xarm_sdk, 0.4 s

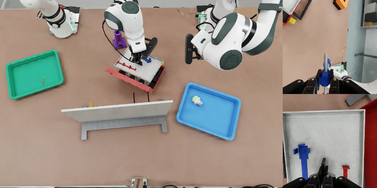R 339 7 145, 14 7 -99, 86 -50 9, 7. L 317 295 295, -71 -4 -70, -70 -4 71, 21. Camera 850 35 1043, -33 -1 -94, 0 100 -1
right.set_servo_cartesian([338.5, 7.0, 144.8, 174.9, -7.4, 60.4])
right.set_gripper_position(67)
left.set_servo_cartesian([317.3, 295.2, 295.1, 134.8, 0.1, -86.5])
left.set_gripper_position(200)

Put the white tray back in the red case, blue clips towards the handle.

right.set_servo_cartesian([347.8, 25.5, 116.4, 174.3, -8.2, 63.2])
right.set_gripper_position(0)
left.set_gripper_position(3)
